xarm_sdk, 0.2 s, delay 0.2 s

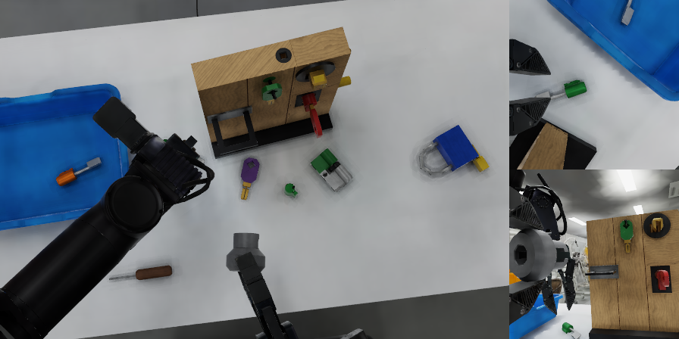R 309 47 200, 95 29 5, 3 6 -100, 60. L 507 147 83, 26 2 -96, 64 -76 16, 27. Camera 233 38 1178, 22 -2 -98, -11 -99 0
right.set_servo_cartesian([309.4, 46.5, 200.2, -87.3, 3.0, -72.7])
right.set_gripper_position(494)
left.set_servo_cartesian([506.6, 146.5, 83.1, 170.8, -12.4, 42.0])
left.set_gripper_position(227)

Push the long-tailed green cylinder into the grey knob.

right.set_servo_cartesian([309.4, 46.5, 200.4, -87.3, 3.0, -72.7])
right.set_gripper_position(151)
left.set_servo_cartesian([504.1, 127.9, 66.7, 165.9, -7.3, 52.9])
left.set_gripper_position(223)
